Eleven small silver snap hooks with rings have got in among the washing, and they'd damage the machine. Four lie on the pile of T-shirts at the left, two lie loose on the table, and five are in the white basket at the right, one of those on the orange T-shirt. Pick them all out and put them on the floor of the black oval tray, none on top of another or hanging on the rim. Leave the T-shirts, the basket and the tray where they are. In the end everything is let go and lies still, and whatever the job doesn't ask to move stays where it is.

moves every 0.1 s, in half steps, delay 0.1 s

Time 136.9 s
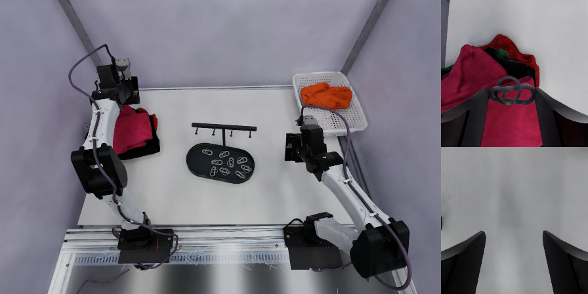C559 R565704368497569573600501503060 L408681416493560580600506505049

L606512443534494506490
L608512443538494505490
L606516443540492505490
L605522442541492500490
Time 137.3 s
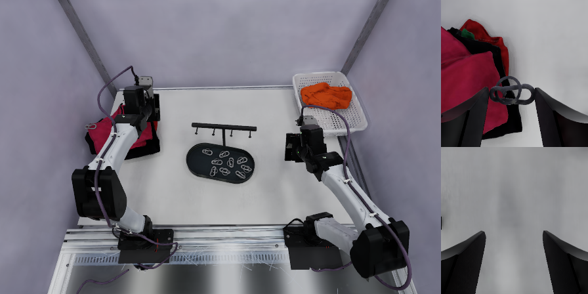C559 R565704368497569573600501503060 L428687403494551586600509501049

L603530440541490498490
L601536441540488494490
L599538441539488491490
L599542443536488487490
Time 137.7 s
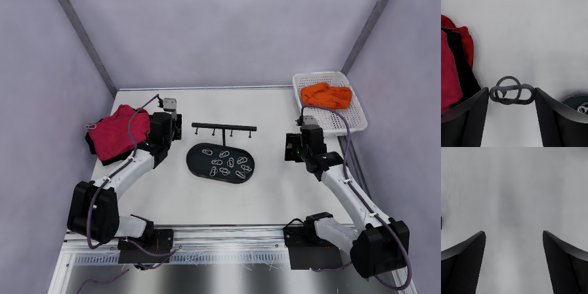C559 R565704368497569573600501503060 L449696390498540592599511497049

L600546445533488484490
L600564453525492486490
L597590460516494490490
L567616480502494501490
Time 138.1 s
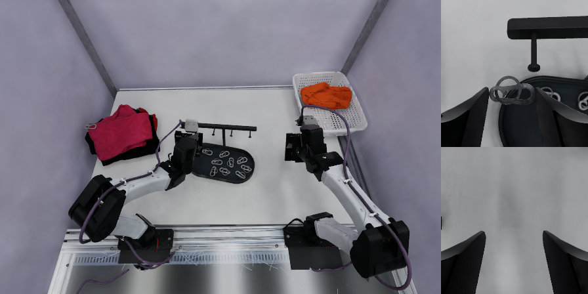C559 R565704368497569573600501503060 L469707380504531595599508493049

L538622497496492507490
L504598509494488510490
L486576512494486510490
L483542508498488507490
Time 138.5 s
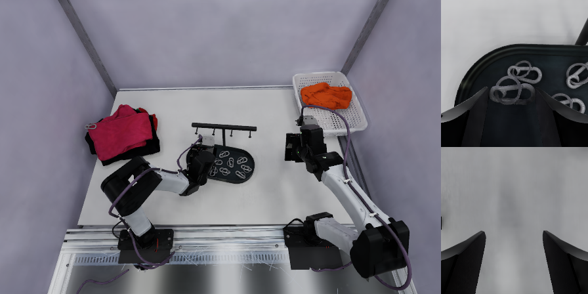C559 R565704368497569573600501503060 L474726378502539592598516491049

L486524510500490502490
L487514507502490501490
L487510507502490500490
L487508505504492499490
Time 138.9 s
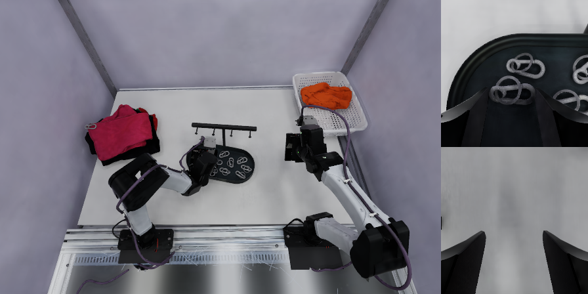C559 R565704368497569573600501503060 L474728378501540592598517492049

L487506505504492499490
L487506505504492501490
L484508504502492501490
L484508502500492502490
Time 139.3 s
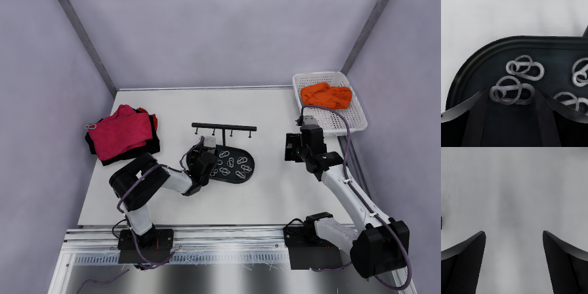C559 R565704368497569573600501503060 L474728379500539592598517493049

L488506501500494502490
L490504500
L494504499
L496504499
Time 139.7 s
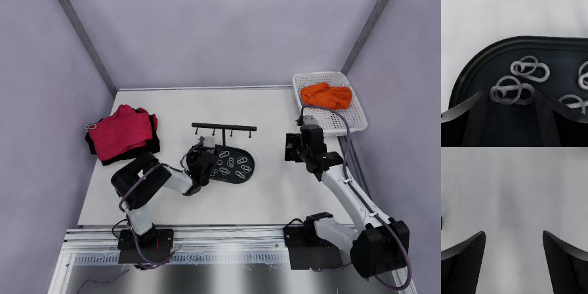C559 R565704368497569573600501503060 L473728379498538592598517496049

L498504499
L500504498
L499504496
L499504496
L500504498
L500504498
L500504498
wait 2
L497516497497500503490
L497528495493500506490
L497526495495500505514
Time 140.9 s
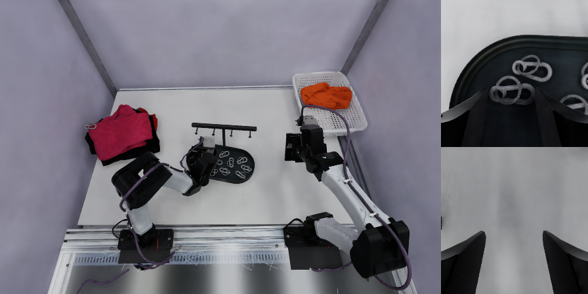C559 R565704368497569573600501503060 L472730379497539592598519496049

L497516497497500503508
L500504498500500500507
L500504498
L500504498
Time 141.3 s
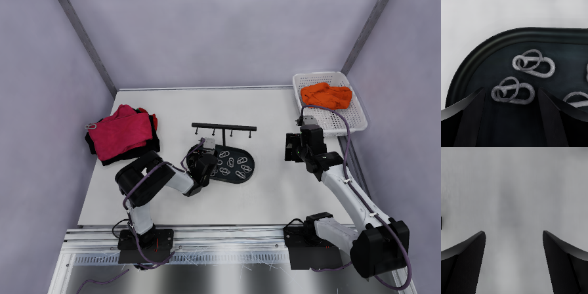C559 R565704368497569573600501503060 L472731379496540592598519496056

L501504498
L501504498
L504490499501502498500
L504474501505502495500
L498452492504498493500
L490430484506496492500
L450406479504482493500
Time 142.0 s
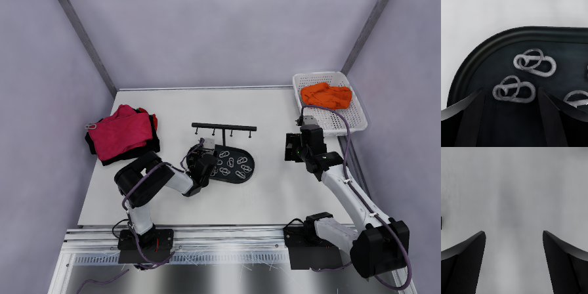C559 R565704368497569573600501503060 L471729378496540592598518497056

L408398477501470496500
L365414479492456500500
L335436482484446504500
L328452488480440503500
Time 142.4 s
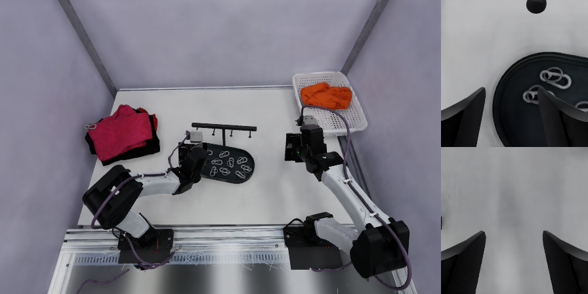C559 R565704368497569573600501503060 L457713377483538591598512514056

L340452496482440500500
L353438503486440493500
L357428506489440490500
L358424508493438487500
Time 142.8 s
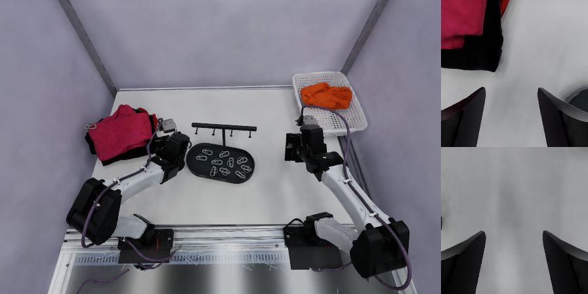C559 R565704368497569573600501503060 L433706379457545578589512543056

L360422509494436485500
L363426511498436482500
L366432514498438482500
L366442516498440482500
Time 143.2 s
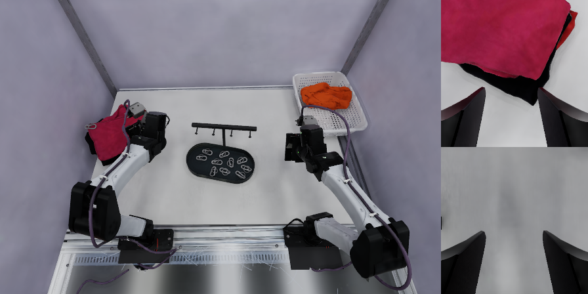C559 R565704368497569573600501503060 L410693383436548560570504572056

L366444518500444484500
L366448524504448485500
L366452526509452486500
L365460531509456487500
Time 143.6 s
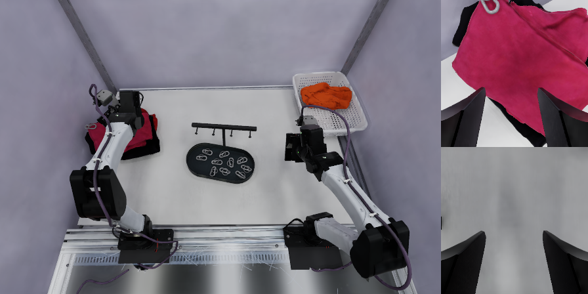C559 R565704368497569573600501503060 L387685389424551539544497590056

L366466535510460491500
L380480533509470494500
L394494530507476494500
L421506523503486495500
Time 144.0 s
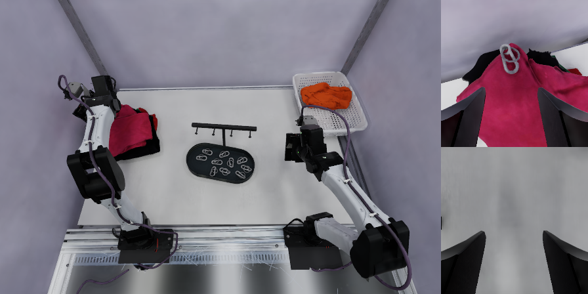C559 R565704368497569573600501503060 L366684394418552525525492597056

L440508523503492495500
L464508515501496496500
L477502514
L488490511
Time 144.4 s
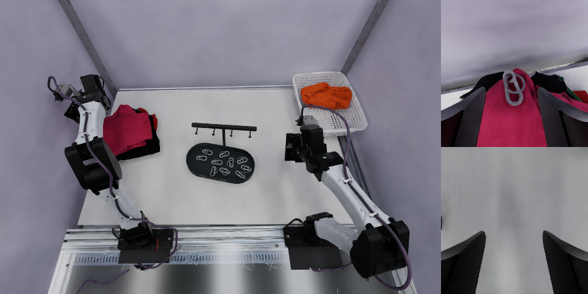C559 R565704368497569573600501503060 L358689396418554519519494598056

L494484510
L496478509
L496476509
L498478509
L498478509
L498478509
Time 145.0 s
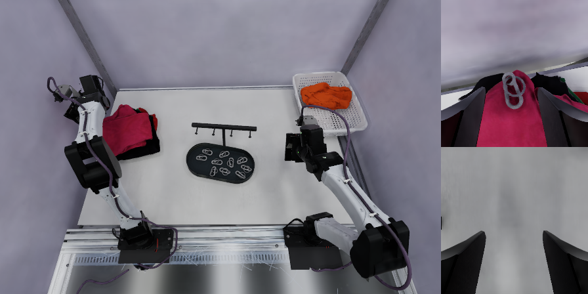C559 R565704368497569573600501503060 L357689396419555520519493598056

L498482507
L499488502
L500496498
L500498498
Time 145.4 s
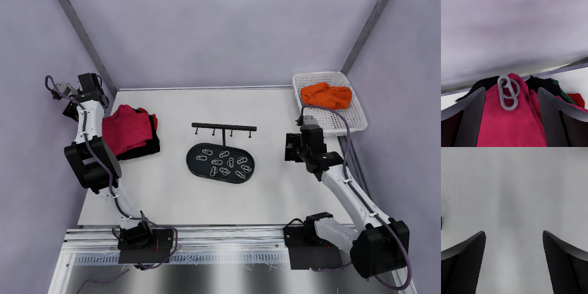C559 R565704368497569573600501503060 L357687397419554521520491598056

hold
L501510496491494498500
L502524493486488495500
L501542496482488494500
L502568491478490493500
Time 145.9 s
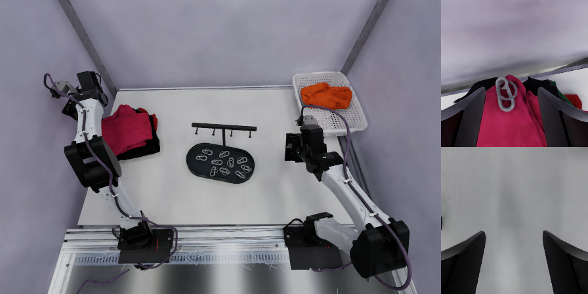C559 R565704368497569573600501503060 L356686399419555520518491598056

L503574485476492494500
L503562485481492496500
L503544487485494499500
L503534487488494501500
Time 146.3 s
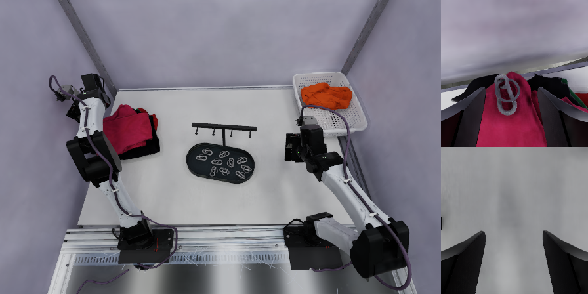C559 R565704368497569573600501503060 L356695399421559515517498599056

L501526485490494500500
L501526485490494500500
L503524485490494500500
L503522487490494500500
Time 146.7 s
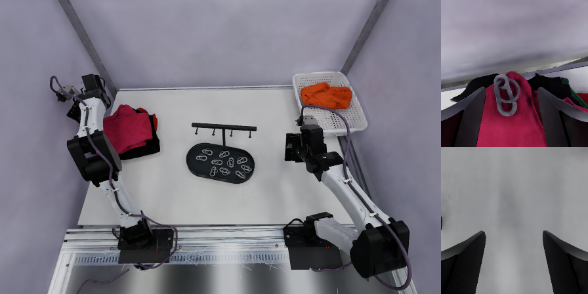C559 R565704368497569573600501503060 L356695399421559515517498599056

L503522487490494500500
L501522485490494502500
L501516487492494502500
L502508491494496501500
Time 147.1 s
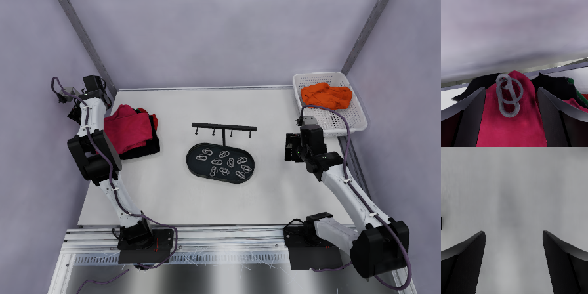C559 R565704368497569573600501503060 L356697398420559512515501599056

L504504493
L503504497
L504502501
L503500503
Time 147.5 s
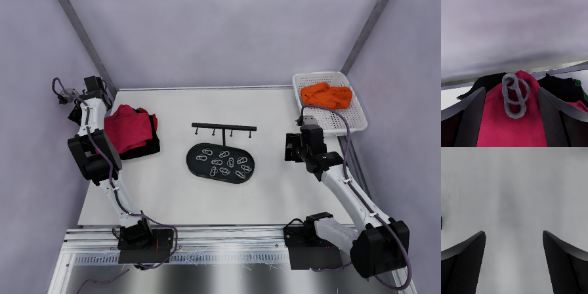C559 R565704368497569573600501503060 L356698397420559509513503599056

L503500503
hold
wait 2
L500502502502502500490
L500504502502500500490
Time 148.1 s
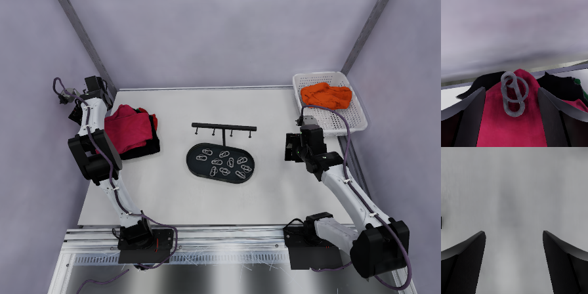C559 R565704368497569573600501503060 L357698397420559509514503599053

L500504502502500500460
L500504502502500500460
L500504502502502500462
L500504502502502500472
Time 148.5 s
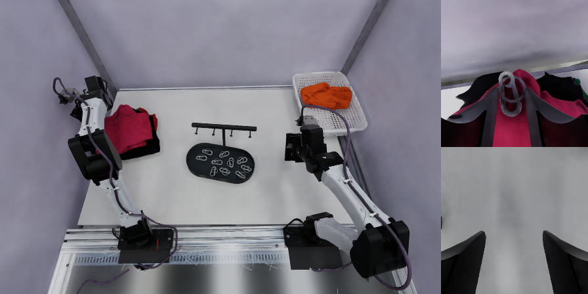C559 R565704368497569573600501503060 L357698397420559509514503599028

L500504502502500500472
L500500500500500500472
L500482502506500501490
L499464504511502503490
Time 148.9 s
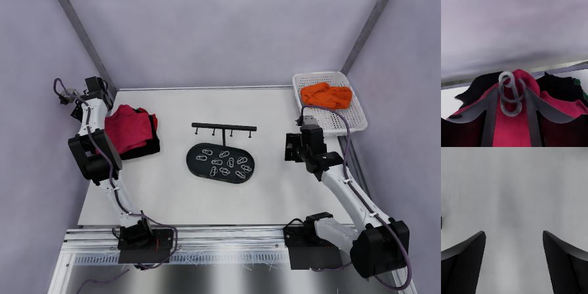C559 R565704368497569573600501503060 L356698397420559510514502599028

L503434495515500504490
L509404487522500507490
L555388470520504499490
L598384456515510494490
L645420444507516486490
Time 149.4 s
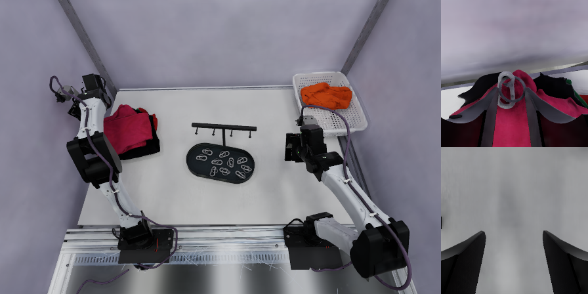C559 R565704368497569573600501503060 L360688395419557515515495599028

L668464437497520478490
L669506434490520476490
L661528436488520474490
L656538439490518476490
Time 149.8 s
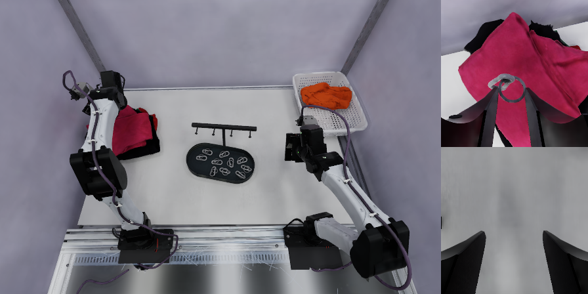C559 R565704368497569573600501503060 L386684389426563524527495596028

L655538442492518477490
L653536444497518480490
L650538447499518480490
L648544450501518479490
